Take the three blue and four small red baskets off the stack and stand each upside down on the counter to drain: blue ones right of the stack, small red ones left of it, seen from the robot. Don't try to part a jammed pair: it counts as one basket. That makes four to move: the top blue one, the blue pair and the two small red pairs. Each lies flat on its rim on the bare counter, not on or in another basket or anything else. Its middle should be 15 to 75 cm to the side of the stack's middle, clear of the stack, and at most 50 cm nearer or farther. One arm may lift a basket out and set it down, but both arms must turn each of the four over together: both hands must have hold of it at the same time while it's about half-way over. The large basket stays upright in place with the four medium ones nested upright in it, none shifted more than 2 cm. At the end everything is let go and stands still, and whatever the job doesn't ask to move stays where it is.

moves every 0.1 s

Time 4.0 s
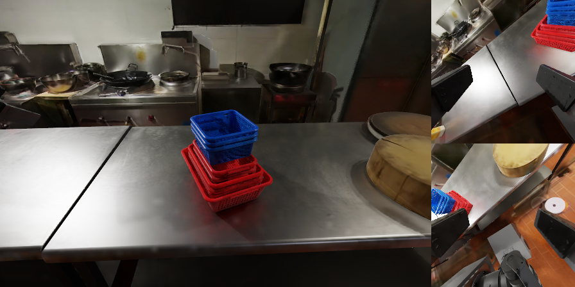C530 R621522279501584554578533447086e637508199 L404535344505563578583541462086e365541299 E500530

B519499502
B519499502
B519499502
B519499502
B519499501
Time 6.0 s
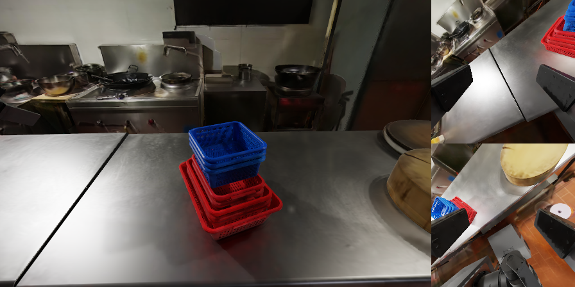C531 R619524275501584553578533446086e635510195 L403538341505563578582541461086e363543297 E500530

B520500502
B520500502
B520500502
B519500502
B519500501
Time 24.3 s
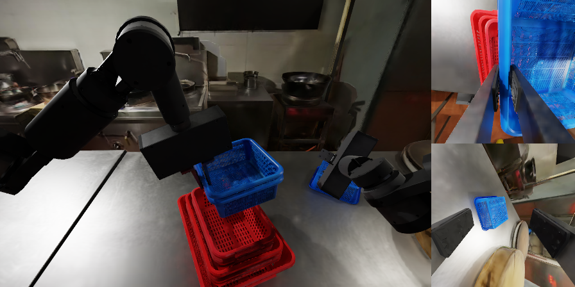C530 R585589376532552579551420532073e593503279 L493579343524595519591471531012e423545311 E500530

R462443486500497530485 L517471535502498475490
R461445487500498530488 L518473539503498473490
R459446488502499530485 L518474540502497473490
R458446489503500529488 L518474539501497473490
R457447490503501528492 L518474539502497473490
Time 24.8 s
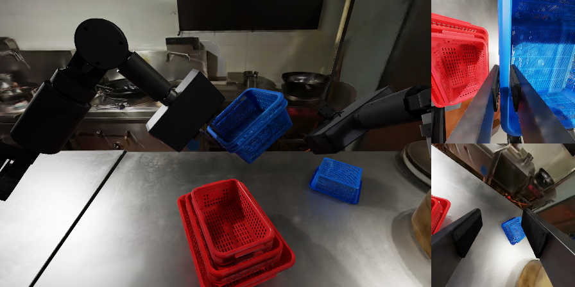C530 R562560370498557582586459531049e608493262 L504564364567571523563430533012e413553315 E500530

R457448491504503529494 L518473539502497472490
R455449492504504528500 L517474539502498473490
R455450493503506527500 L516475539502498474490
R453450494503507527500 L514479532501498478490
R452451494504508526500 L511482525500498482490
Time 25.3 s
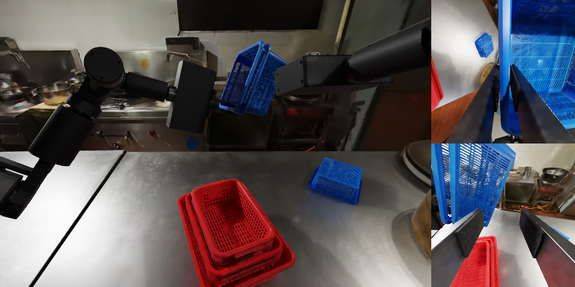C530 R540535367481544588598503520046e606490256 L512552383589535528525409534012e412563315 E500530

R458459496503508522500 L507490515500499489490
R464465497503508518500 L504495507500499494490
R475477498502505512500 L502497503
R484487499501502507500
R494493500501502504500
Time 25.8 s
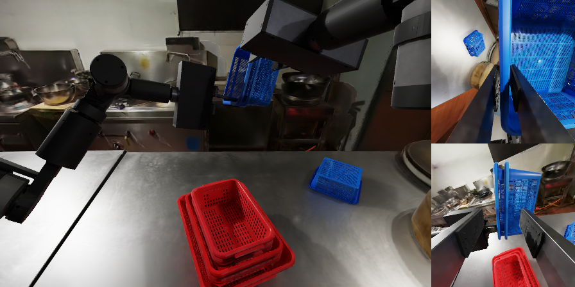C530 R523518366480532592594533509046e593488254 L515549387592525529514407534012e414565315 E500530

R499498499
hold
hold
hold
R498503505
R496506509501500499500
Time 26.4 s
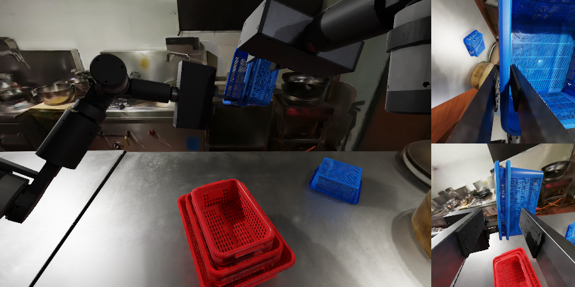C530 R523519367480532593594533509046e592489255 L515549387593525529514407534012e414565315 E500530

R494511515502500498500
R492515521
R493513519501500499500
R495508515
R497504509501500499460
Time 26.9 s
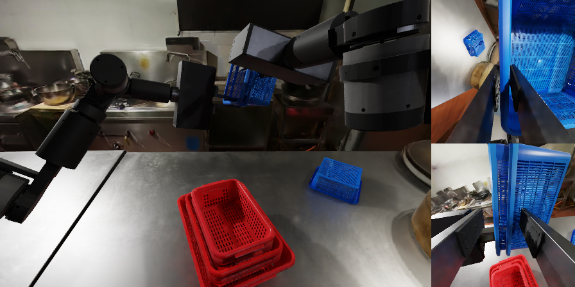C530 R520525376481530594595531510033e587491261 L515549387593525529514407534012e414565315 E500530

R498502504500500500460
R499500501500500500480
R500499500500500500481
R500499500500500500481
R500500500500500500482
R500499500501499497490 L503500501501499497490
R501499501502498493490 L505499501502498493490
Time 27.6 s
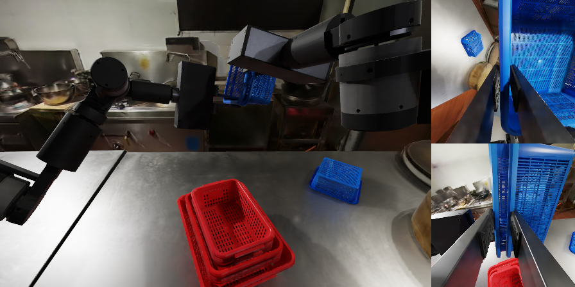C530 R519524377481529594596527511019e586491262 L515549387593521530510406534012e414568314 E500530

R501499501503495486490 L510499503504495486490
R500498500505493480490 L515499505505493480490
R501498500506493478490 L516499505506493478490
R500497501506493477490 L516497505506492477490
R500498501505493478490 L515495506505492477490
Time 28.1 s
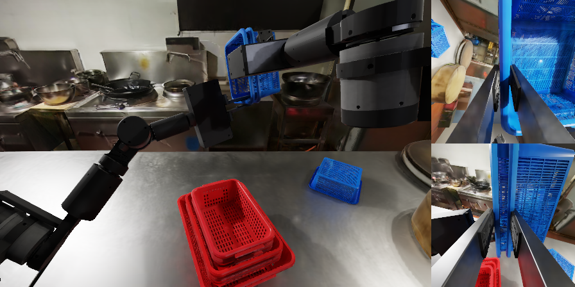C530 R519524377480529594596486524019e586491261 L524547390588481543469408524012e418589309 E500530

R500498501505493479490 L514494506505492478490
R500498500504495485490 L510495503504495485524
R500499500502497491490 L506497502502497491524
R500499500501498496490 L503498501500499495510
hold
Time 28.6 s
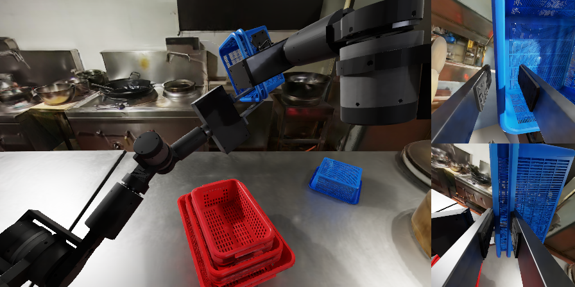C530 R520524377480530593589466530019e585491261 L528544391579461547449416516035e427595303 E500530

hold
hold
hold
R500501501 L493504495
R501501501500500499490 L485507490
R506511502501500494490 L469511485504500503500
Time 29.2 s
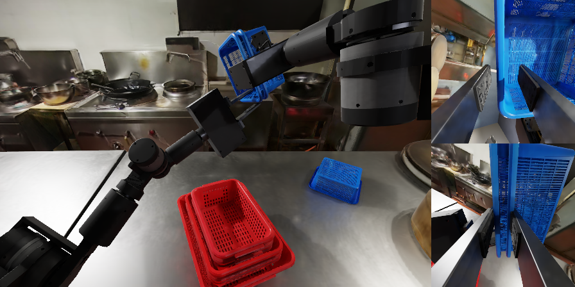C530 R520525378481530594588464530019e585491262 L523545387580461546449416516035e422600302 E500530

R511521504503500490490 L456513479508501506500
R518534507504500484490 L455509482511501509500
R524545509505500479490 L459504485514502511500
R527551509506499477490 L470501490511502508500
R530555509505498476490 L479499494507501505500
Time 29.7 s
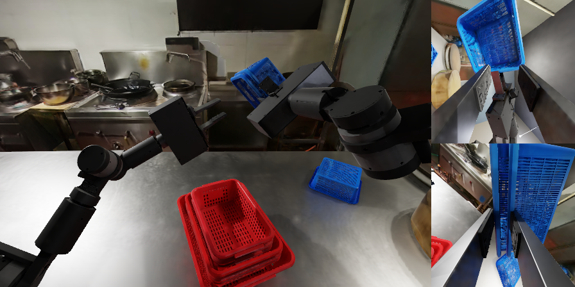C530 R531544381489528596573437526019e583494265 L503549381586464537462408499035e404607301 E500530

R530555509505495477490 L491499496504501503500
R530555508505494478490
R530555507505492479490
R530555507505491480490
R531555506504490481490
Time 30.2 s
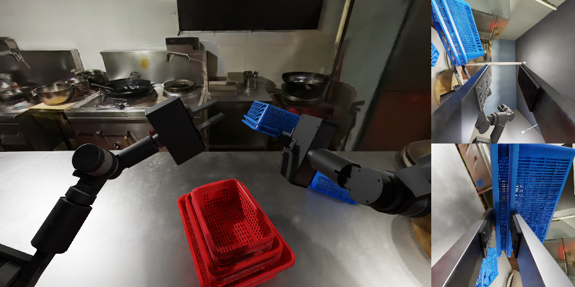C530 R549577385487524596532409527019e591506282 L502549379587465534464407497035e402607301 E500530

R531556505503488482490
R531555504502487483490
R532556503501486483490
R527553503500487486490
R522552502499488489490
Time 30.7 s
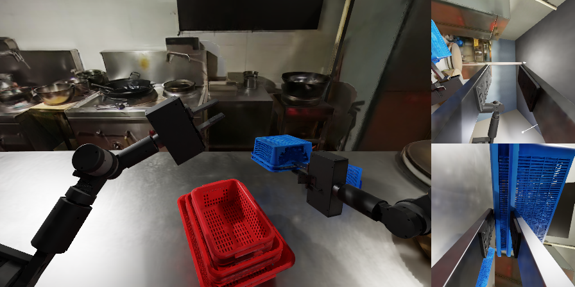C530 R564604387473528592498404529019e603521294 L502549379587465534464407497035e402607301 E500530

R515550500499492493490e514535517
R509546499500496496490
R504538499
R500530499
R499518500500500500540
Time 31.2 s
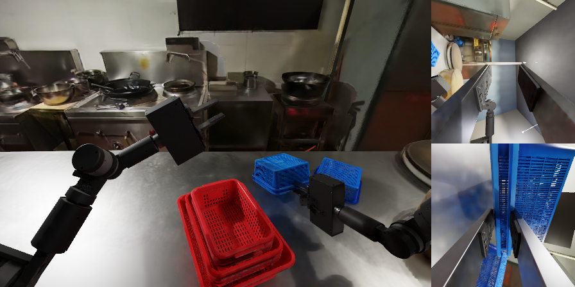C530 R568626387468531590489405529019e606538302 L502549379587465534464407497035e402607301 E500530

R500511499499500500540
R500504500500500500540
R500501500500500501528
R500500500500500501515
hold
